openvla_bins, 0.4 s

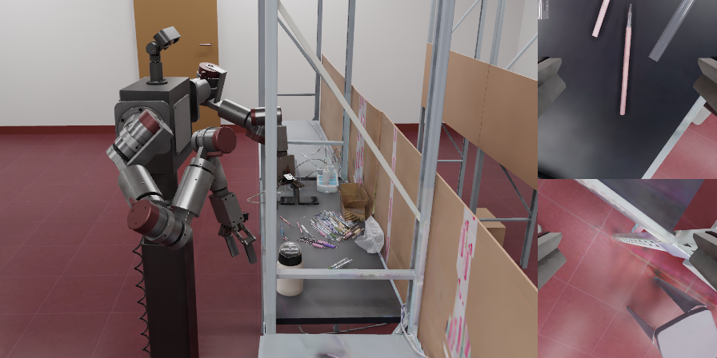R -66 223 1485, 30 91 28, 55 8 -83, 82. L 65 109 2018, 9 97 22, -86 19 -47, 83. Camera 855, 0 -94 -34

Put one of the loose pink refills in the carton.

128 128 128 128 128 128 254 130 131 131 128 140 136 255
